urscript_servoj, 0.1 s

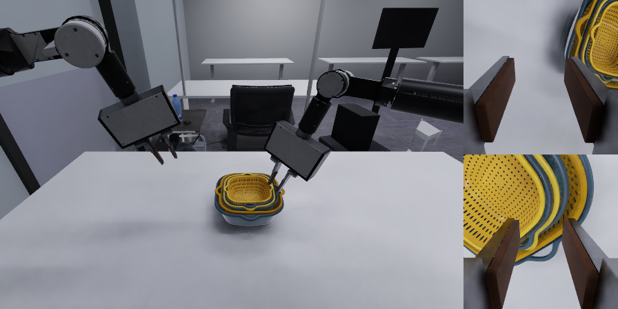R joints 20 83 -10 -61 118 76 96, 628 -116 157, 8 31 -95, -68 -68 -27, 25. L joints -35 75 6 -83 -117 79 -88, 616 171 256, 22 -25 -94, 28 -91 31, 30. Torso joints 406. Base. Camera 129 -1 537, 87 1 -49, 1 -100 -1
servoj([0.3469, 1.4555, -0.1794, -1.0635, 2.0633, 1.3272, 1.6729]) # right
rq_move(167) # right
servoj([-0.6191, 1.3127, 0.1057, -1.4523, -2.0364, 1.3805, -1.5277]) # left
rq_move(152) # left
set_torso([0.406])
set_base([0.000, 0.000, 0.0000])

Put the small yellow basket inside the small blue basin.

servoj([0.4035, 1.3857, -0.1685, -1.1089, 2.0934, 1.3785, 1.6689]) # right
rq_move(152) # right
